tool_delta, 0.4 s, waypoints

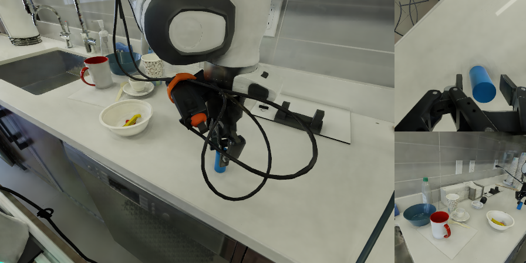R 52 326 324, -2 100 -2, -32 1 95, 48. Camera 383, 1 63 78, 100 -1 0

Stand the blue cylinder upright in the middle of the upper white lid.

R492503509498498499499
